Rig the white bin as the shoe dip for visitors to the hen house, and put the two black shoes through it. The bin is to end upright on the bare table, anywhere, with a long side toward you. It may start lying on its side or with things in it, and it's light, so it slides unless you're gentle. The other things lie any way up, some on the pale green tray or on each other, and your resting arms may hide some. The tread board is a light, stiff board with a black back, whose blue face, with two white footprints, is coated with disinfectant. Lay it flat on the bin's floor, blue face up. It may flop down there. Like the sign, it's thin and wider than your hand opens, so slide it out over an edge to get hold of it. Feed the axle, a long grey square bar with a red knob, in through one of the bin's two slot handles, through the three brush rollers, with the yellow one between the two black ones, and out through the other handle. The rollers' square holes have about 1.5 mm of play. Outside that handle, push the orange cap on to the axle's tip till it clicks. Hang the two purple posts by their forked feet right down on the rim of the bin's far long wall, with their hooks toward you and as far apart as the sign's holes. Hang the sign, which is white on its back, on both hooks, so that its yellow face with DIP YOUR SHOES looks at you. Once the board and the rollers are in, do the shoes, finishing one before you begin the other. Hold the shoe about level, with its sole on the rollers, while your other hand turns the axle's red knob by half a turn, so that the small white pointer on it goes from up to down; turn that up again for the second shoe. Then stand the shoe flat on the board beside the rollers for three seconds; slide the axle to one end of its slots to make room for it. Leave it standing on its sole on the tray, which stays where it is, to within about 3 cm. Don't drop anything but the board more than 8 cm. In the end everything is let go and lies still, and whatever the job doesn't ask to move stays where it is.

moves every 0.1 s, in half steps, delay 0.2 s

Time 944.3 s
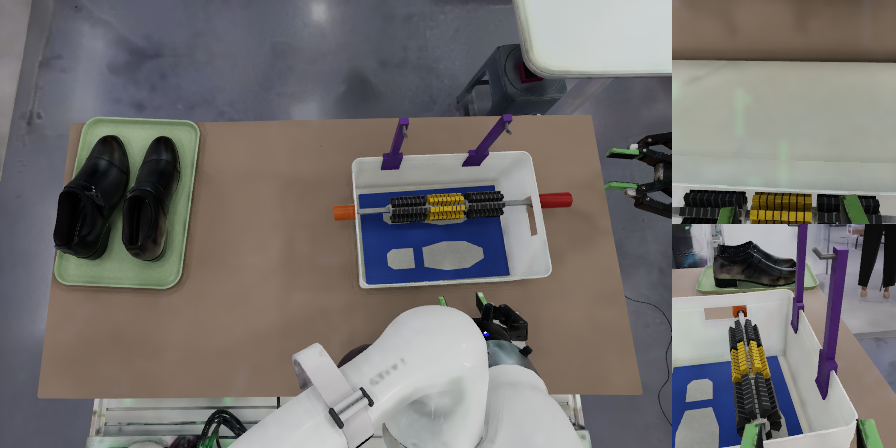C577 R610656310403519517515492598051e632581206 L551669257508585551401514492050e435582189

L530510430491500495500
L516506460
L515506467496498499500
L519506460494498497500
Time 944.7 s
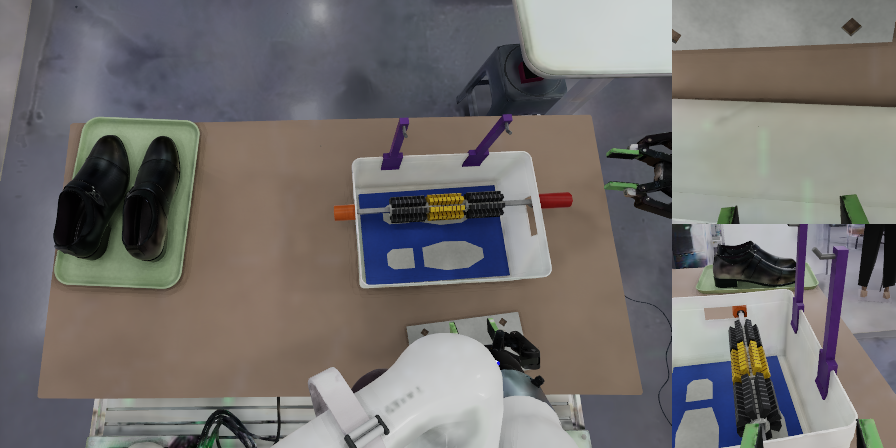C577 R610656310403519517515492598051e632581206 L555671247510587548402516491050e436583188

L525506447494500495500
L517504461
L508500483497500497500
L508500483
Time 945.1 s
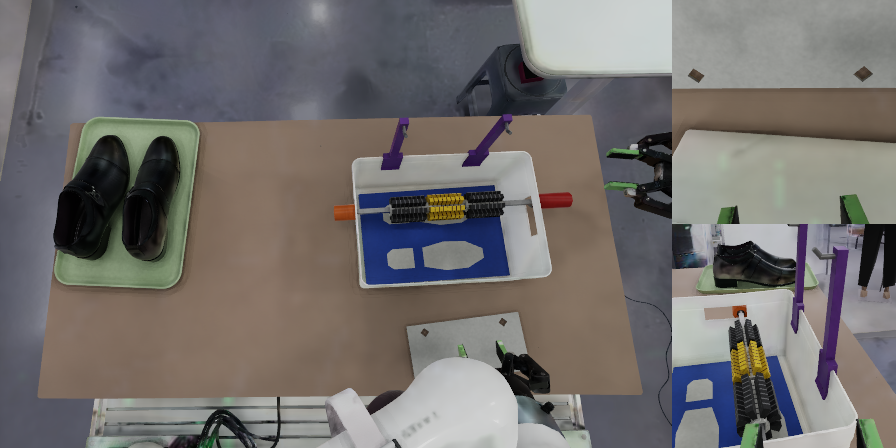C577 R610656310403519517515492598051e632581206 L558672238512588545402518490050e438583187

L511500480496500499500
L511500480
L509500484
L507500487499498499500
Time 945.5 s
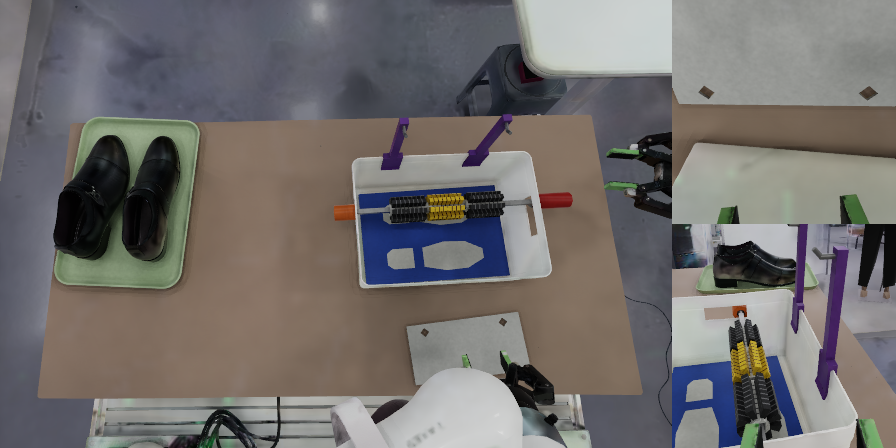C577 R610656310403519517515492598051e632581206 L560673234513589543402519490050e438583186

L508500486
L507498487499500499500
L507498490
L505498494
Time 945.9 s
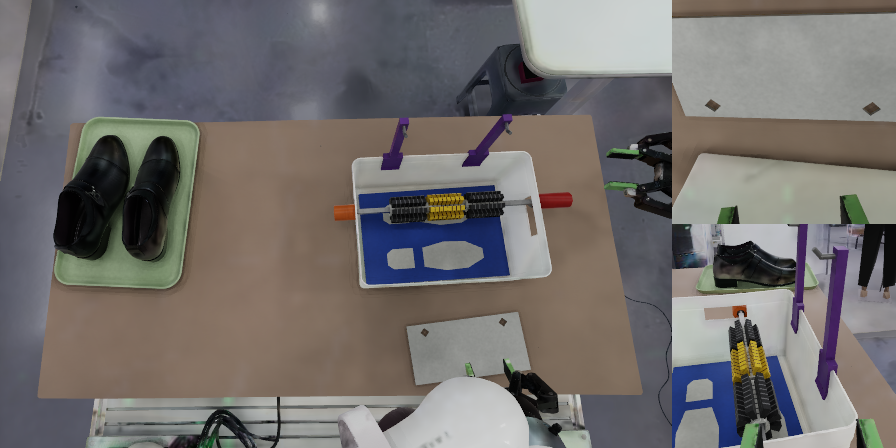C577 R610656310403519517515492598051e632581206 L561674232513589543403520489050e439584186

L503498497
L503496500
L503496500
L503496500
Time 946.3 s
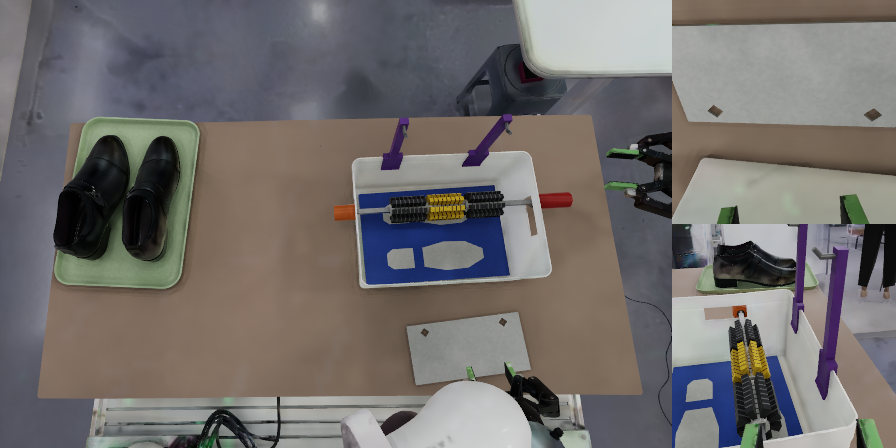C577 R610656310403519517515492598051e632581206 L561674231513589543403520489050e439584186

L503496500
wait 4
L501522520496500504500
L501544540495500509500
L504558554493500510500
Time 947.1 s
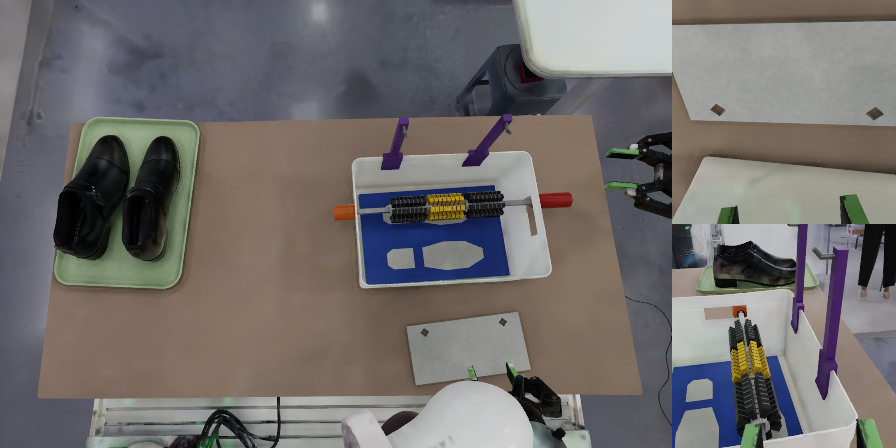C577 R610656310403519517515492598051e632581206 L561675232512590542402519489050e441585187

L507554551496500510500
L506546544496500510500
L504528528497500506500
L504532531497500506500
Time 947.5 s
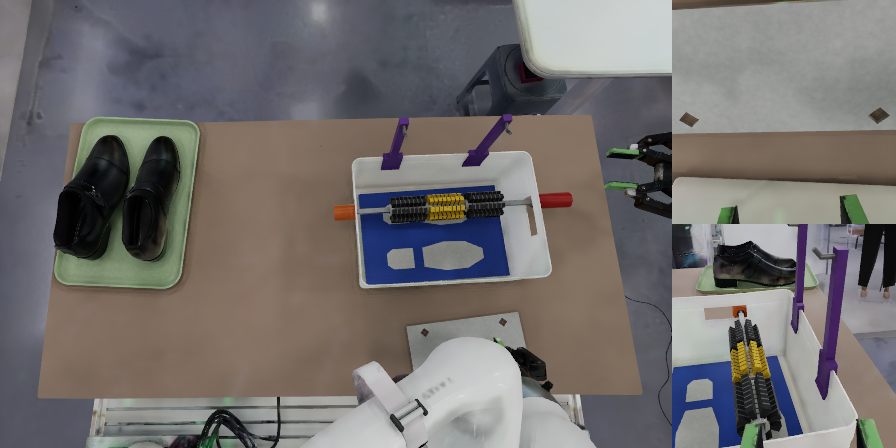C577 R610656310403519517515492598051e632581206 L562685241506592539401511488050e446590191

L501538537497500509500
L504554551496500510500
L508536535497500506500
L505530524499500504500
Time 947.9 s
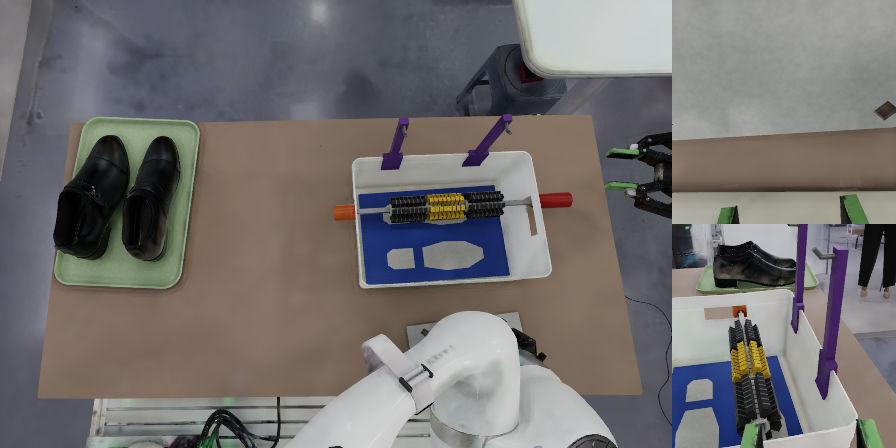C577 R610656310403519517515492598051e632581206 L562696250500593536401504488050e451596196

L501530520499502507500
L502544527497500506500
L505542518
L504526504
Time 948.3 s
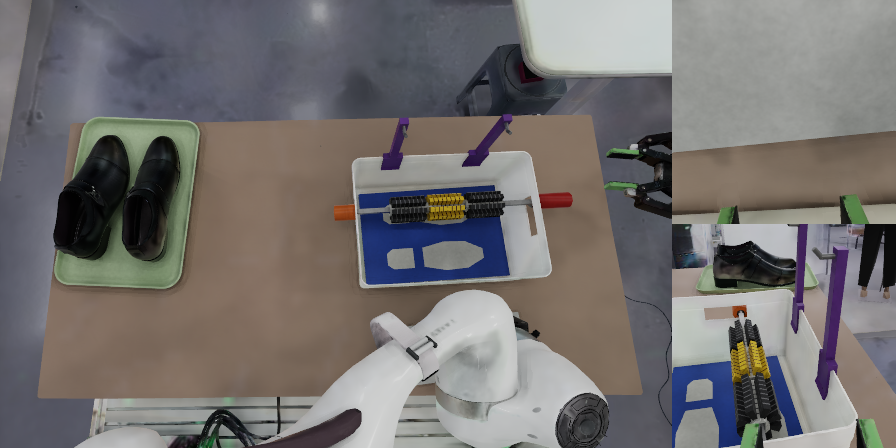C577 R610656310403519517515492598051e632581206 L562704255496594534401500488050e456602199

L500520497
L500520503
L500518506
L500512503
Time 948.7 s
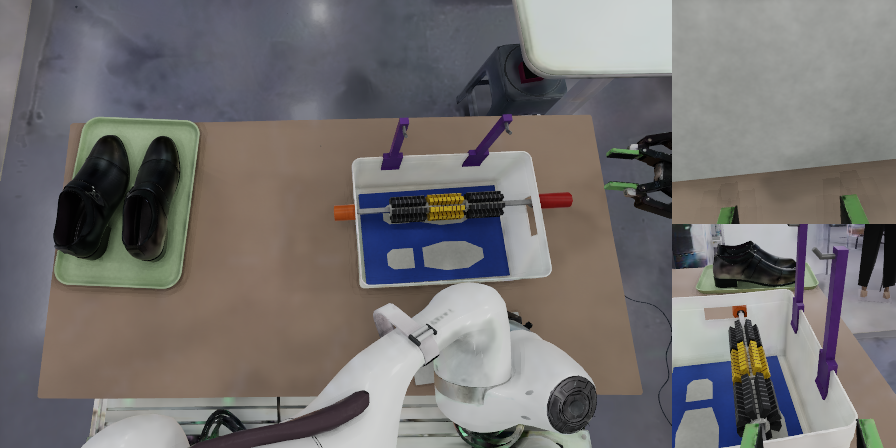C577 R610656310403519517515492598051e632581206 L562709256496594533401500488050e458605201

L500510503
L500510503
L500510503
L501508501
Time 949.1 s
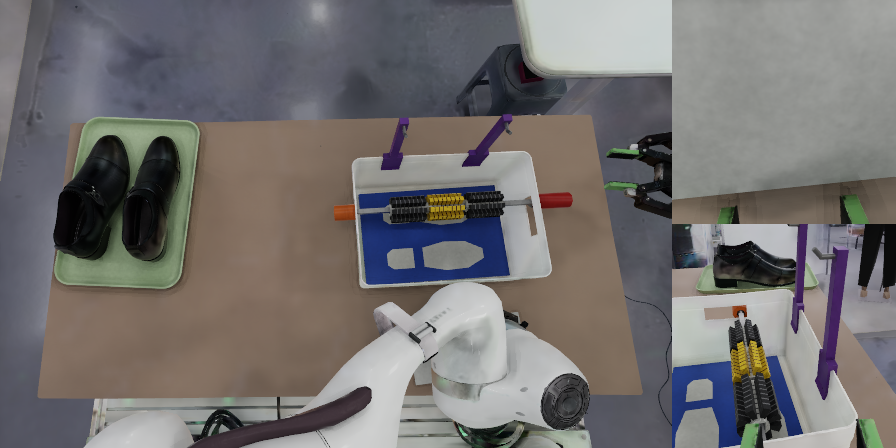C577 R610656310403519517515492598051e632581206 L562711256496594533401500488050e459606201

L501508501
L500504503
L499504501
L499504501
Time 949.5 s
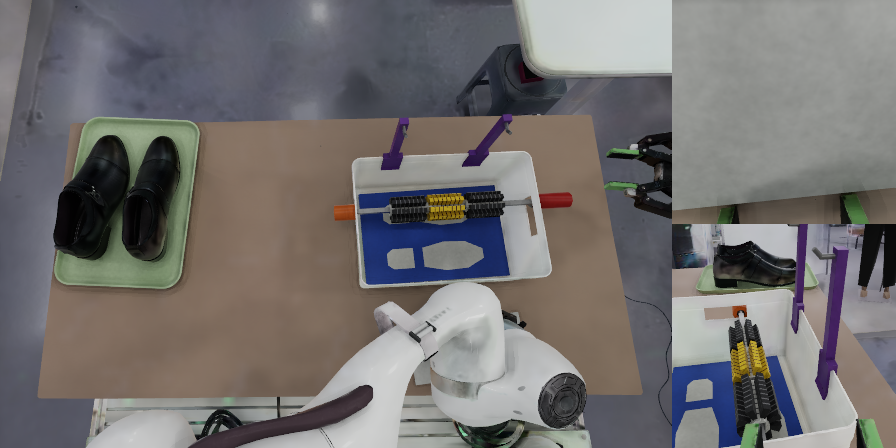C577 R610656310403519517515492598051e632581206 L563712256496594533401500488050e459607201

L499504501
L499504501
L499504501
L499504501
L499504501
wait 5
L499500501
L499498501
L500498497
L501500493
L501500484
L501500479
L502500474
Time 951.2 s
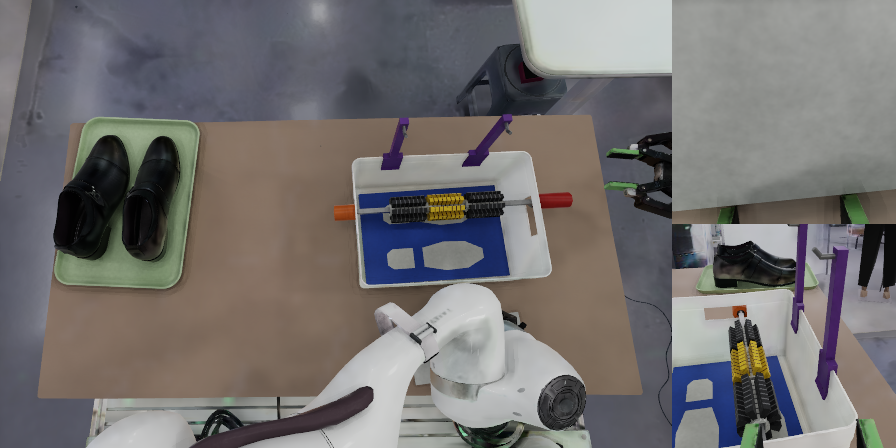C577 R610656310403519517515492598051e632581206 L563712255496594534401500488050e459606201

L502500472
L503500470
L502500469
L501500470
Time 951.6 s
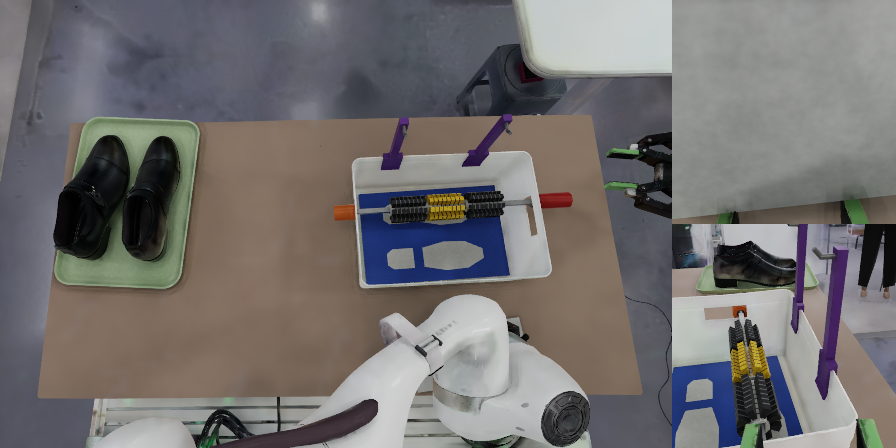C577 R610656310403519517515492598051e632581206 L564712250496594534401500488050e459606199

L501500470
L501498470
L503498470
L501498473
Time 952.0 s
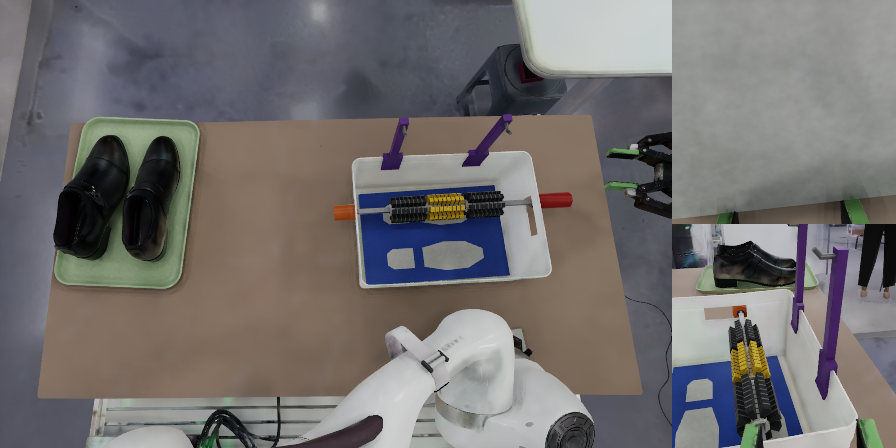C577 R610656310403519517515492598051e632581206 L564712244496594534401500488050e459605197

L499498477
L500498483
L501498487
L498480496
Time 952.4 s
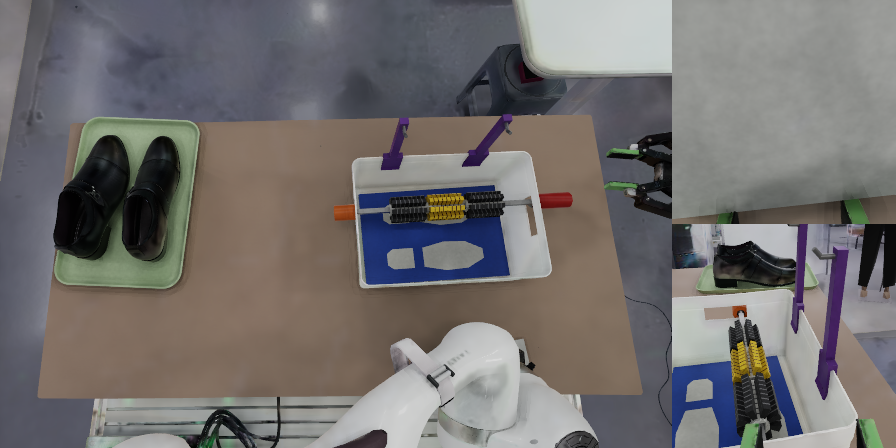C577 R610656310403519517515492598051e632581206 L564712240496594534401500488050e459604196

L497462503
L491434486
L488424464
L481416438501502496500
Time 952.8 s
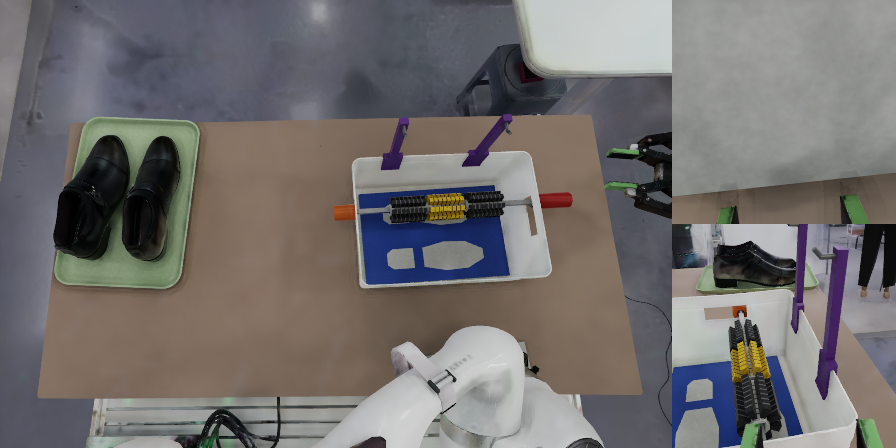C577 R610656310403519517515492598051e632581206 L564706240496594534401501488050e456600194

L478414433504500487500
L472424430506500476500
L472434430510500469500
L471450432512500464500
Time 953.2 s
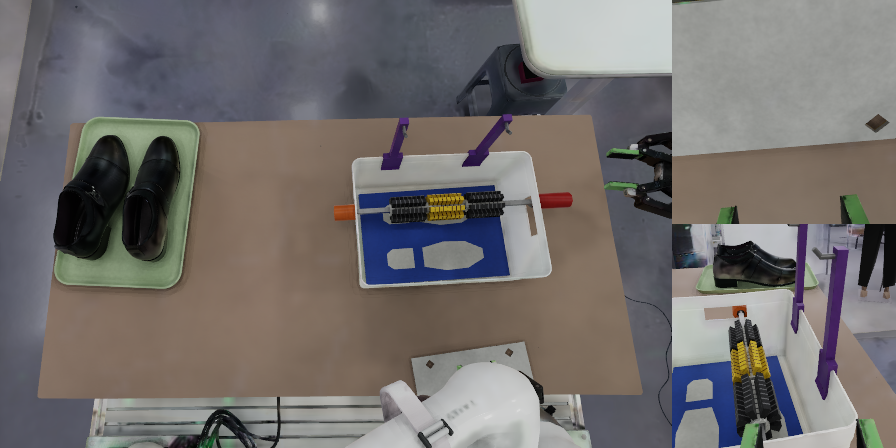C577 R610656310403519517515492598051e632581206 L562690228503593536401507488050e448591189

L475452436512500464500
L479460450512500470500
L483468459509500476500
L492484479505500486500
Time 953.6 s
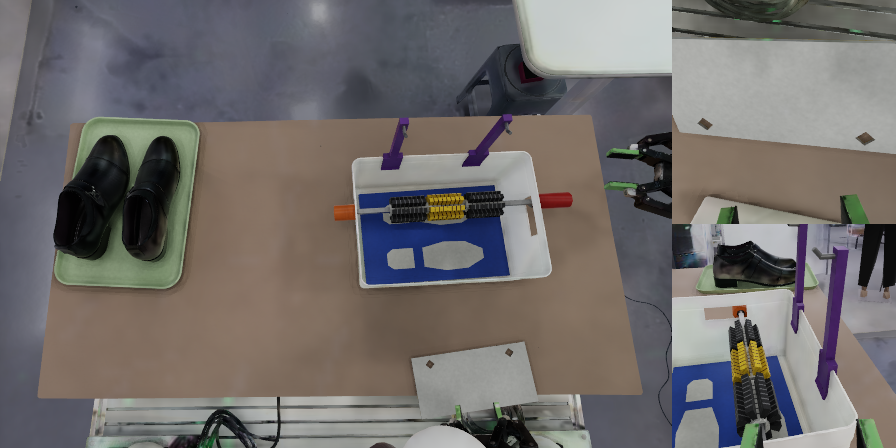C577 R610656310403519517515492598051e632581206 L556678213527586543407534490050e431579182

L497494497
L502498507
L503498503
L503496500
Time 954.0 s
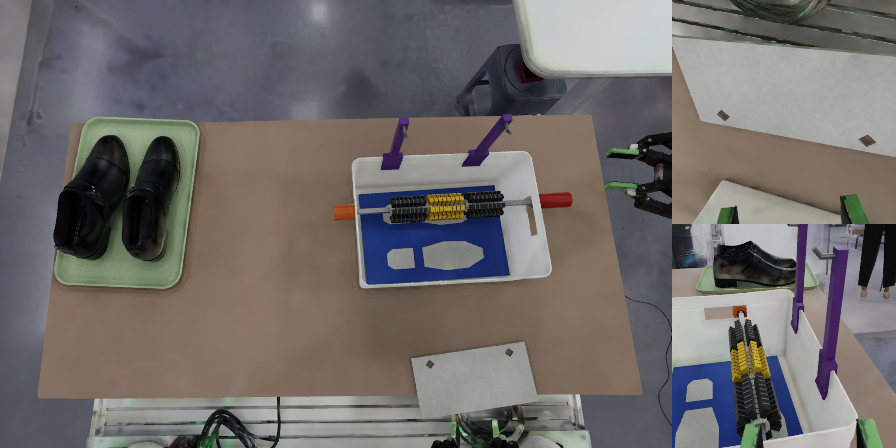C577 R610656310403519517515492598051e632581206 L555676210532583545409540490050e426577179

hold
hold
hold
hold
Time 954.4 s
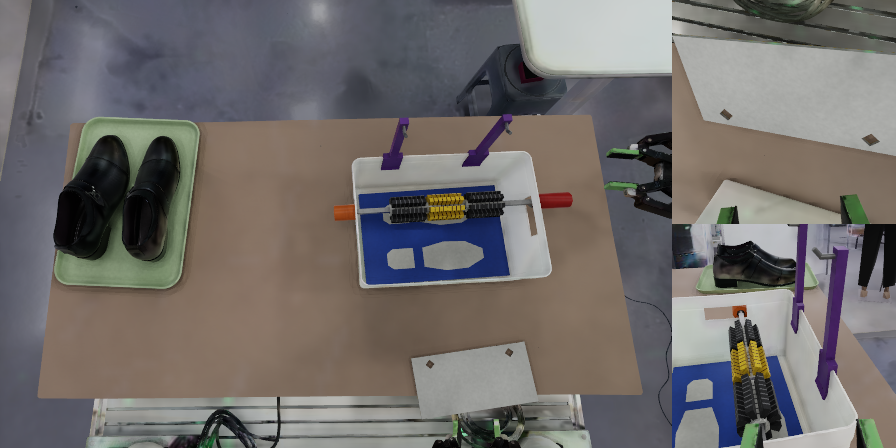C577 R610656310403519517515492598051e632581206 L556676210532583545409540491050e426577179

L498510496504494493487
L497520492507488484487
L497532483511484477490
L497536486512482473500
L498536487515480470500
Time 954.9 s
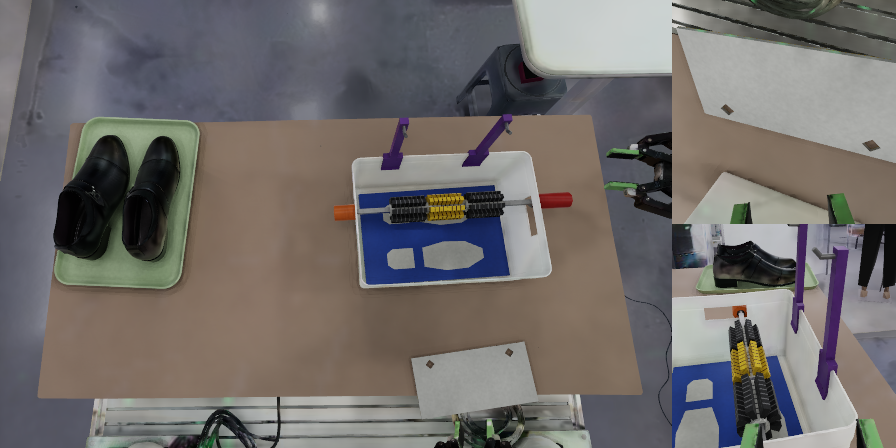C577 R610656310403519517515492598051e632581206 L555679209535579550413547487037e427577179

L495538485513480468500
L497536483513480468500
L495536485515480470500
L497536486515480470500
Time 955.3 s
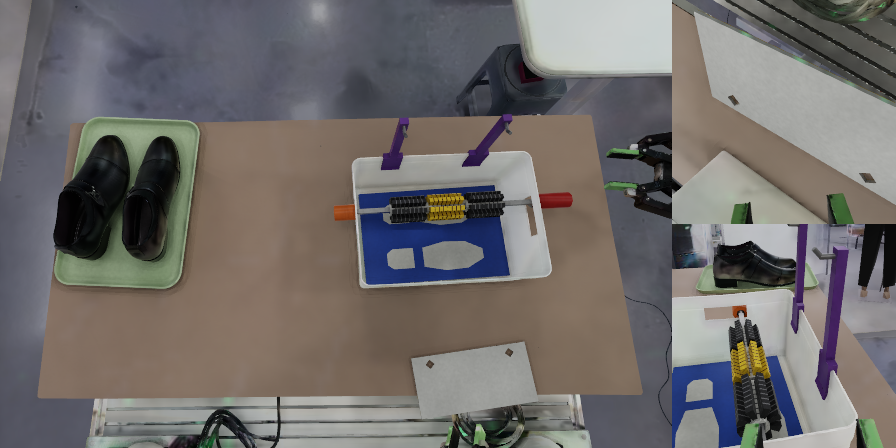C577 R610656310403519517515492598051e632581206 L554687205543564564430568480037e432579177

L497538483513480471500
L495536485512480470500
L495536485512480470500
L498536482515480470500
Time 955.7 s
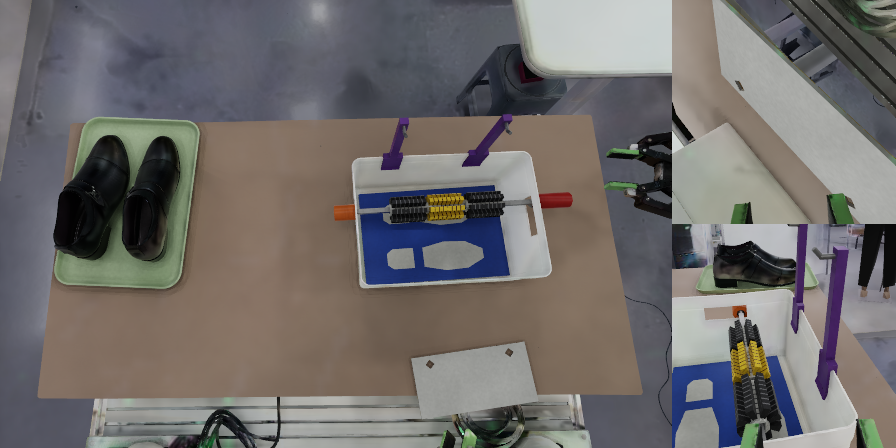C577 R610656310403519517515492598051e632581206 L553694203544549575447582478037e439582174

L497536483513480471500
L498536482513480471500
L497534486512480473500
L497522492508488483500
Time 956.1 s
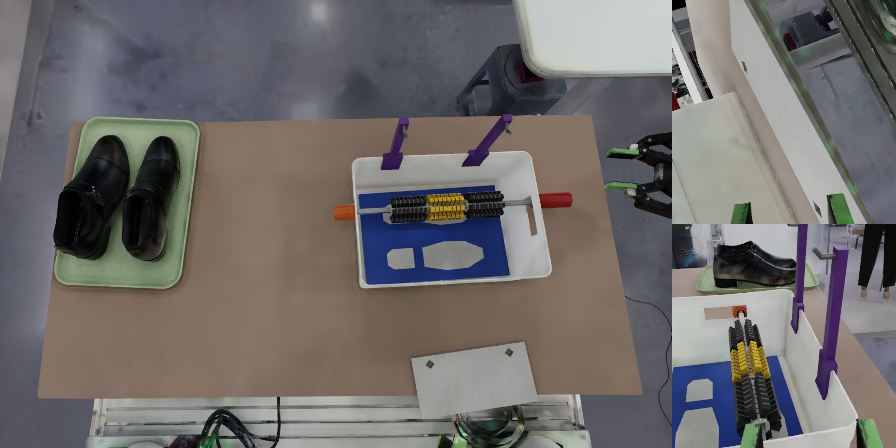C577 R610656310403519517515492598051e632581206 L552701199541532585469593480037e450590169

L497520492505488486500
L496514496505488483500
L495522490508488486500
L495524487505492491500
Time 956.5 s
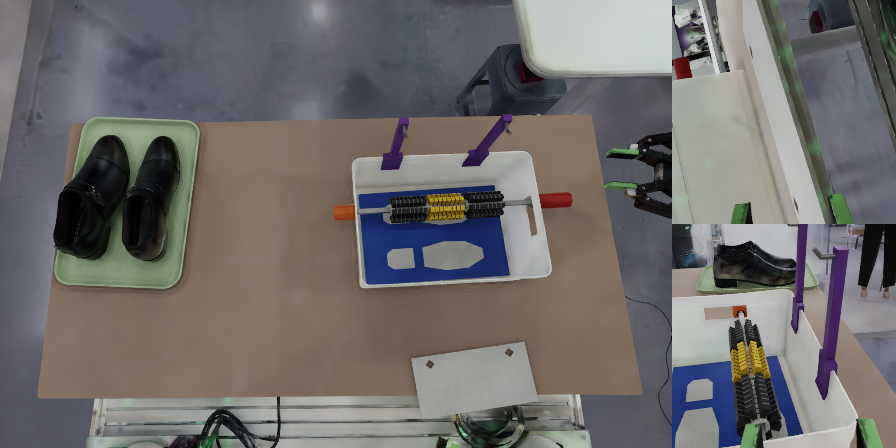C577 R610656310403519517515492598051e632581206 L552705197537521591485598484037e457597165

L500510503503494494500
L503502514500494494500
L500510517501494496500
L500514511501496496500
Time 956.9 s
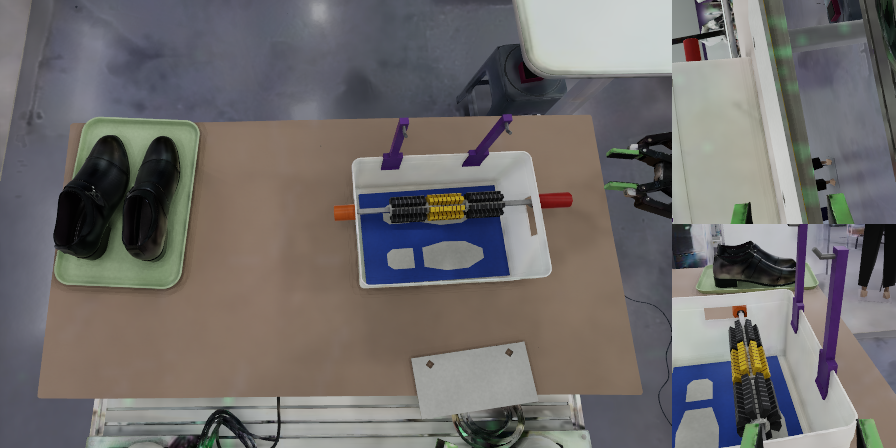C577 R610656310403519517515492598051e632581206 L552708197533515593493599487037e462603162

L502510510503496494500
L502504507
hold
hold
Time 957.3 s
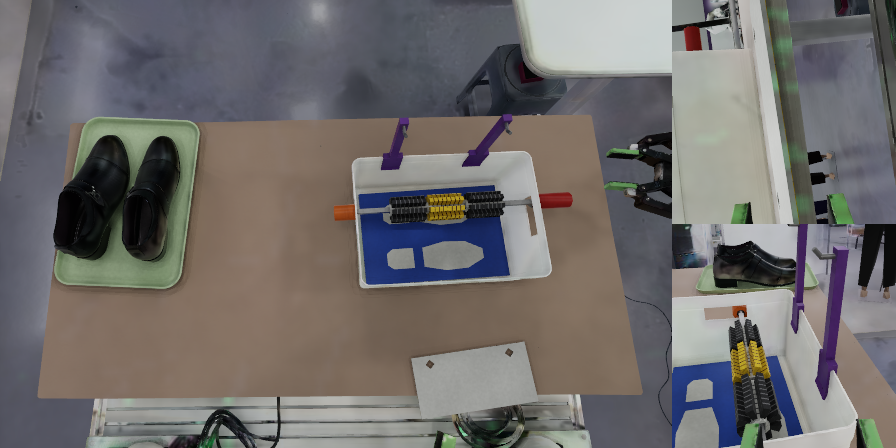C577 R610656310403519517515492598051e632581206 L552710199531512594497599488037e464606162

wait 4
L505502515
L509504534
L515506542
L514508535
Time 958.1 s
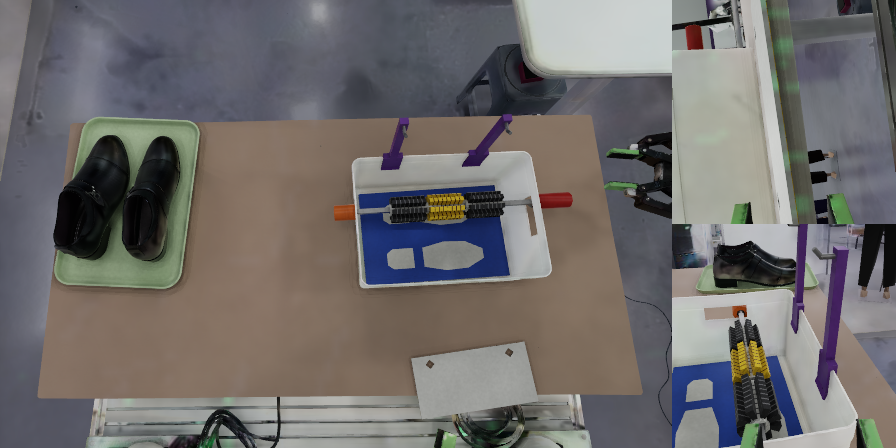C577 R610656310403519517515492598051e632581206 L553710202531512594497599489037e465606163

L512506522
L507504510
L506504511
L506504514
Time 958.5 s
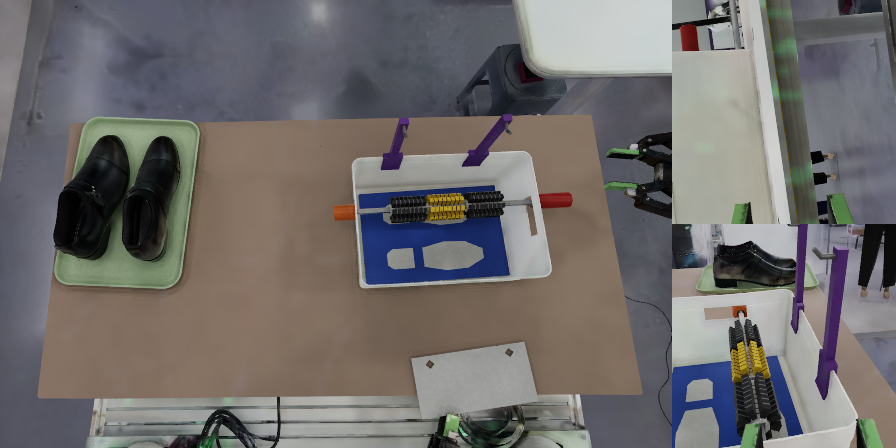C577 R610656310403519517515492598051e632581206 L555711207531512594497599488037e465607165

L508504515
L508504515
L507504513
L507504513
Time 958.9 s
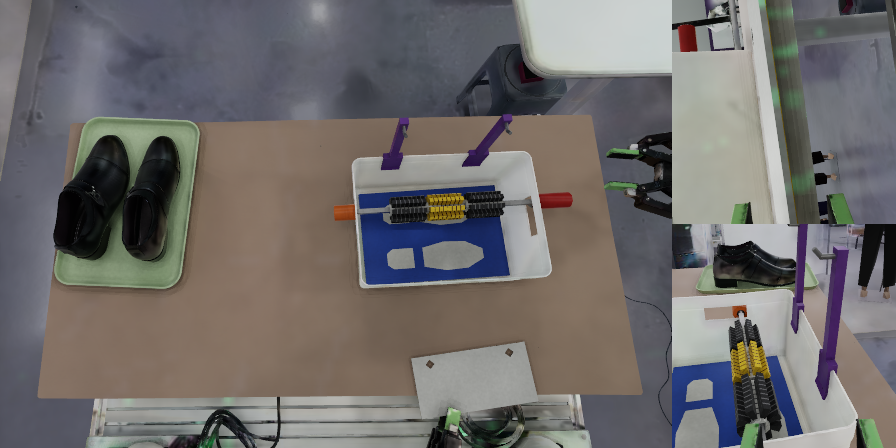C577 R610656310403519517515492598051e632581206 L555712210531512594497599488037e465607166

L506504508
L503502503
hold
hold
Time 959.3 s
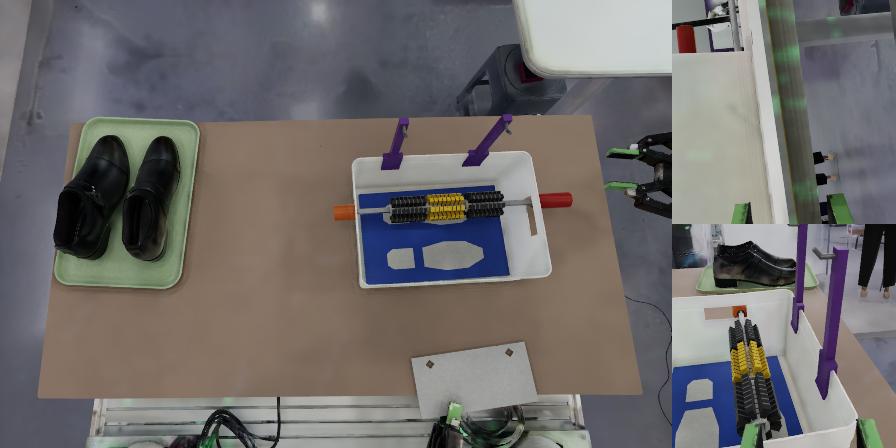C577 R610656310403519517515492598051e632581206 L556712212531512594497599488037e466607167

R500500500500502500486 L501502499499500501462
R500500500500502500486 L501502499499500501462
R500500500500502500488 L500500500500500500465
L499500501500500500475
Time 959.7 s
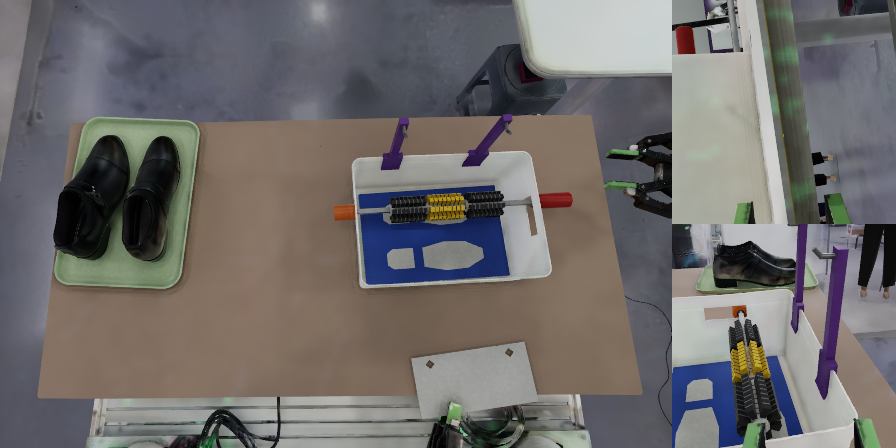C577 R610657310403519517516492598039e632581206 L556712211531512594497599488025e466607167

L500500500500500500484
L500502500500500500493
L499504499499500501493
L499504499499500501493
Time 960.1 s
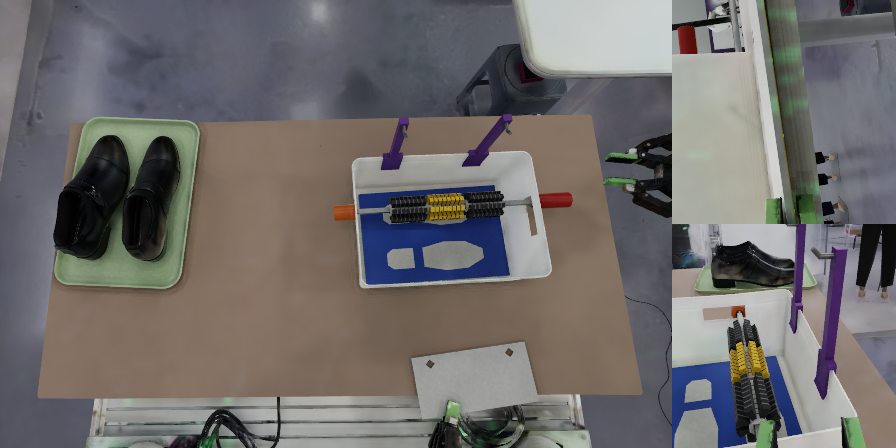C577 R610657310403519518516492598036e632581206 L556712212531512594496599488006e465606167

L499504499
L500504500
L500504500
L500504500
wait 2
L499476499500498503493
L496450499500498508493
L489432500502494521493
L480432503505492530494
L479436505507490534495
L479434502507490534495
